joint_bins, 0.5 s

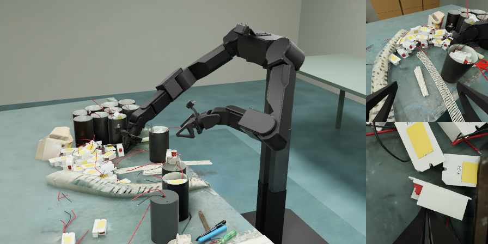R joints -50 24 74 -47 -68 -8 37, 595 -208 15, 44 13 -89, 27 -96 -1, 3. L joints 38 -39 -82 120 45 48 -23, 405 71 201, 78 -45 -44, -50 -87 0, 98. Camera 965 1698 866, -31 -89 -34, -94 33 0

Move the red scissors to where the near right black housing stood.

130 174 134 56 134 139 140 88 128 128 128 128 128 128 128 255
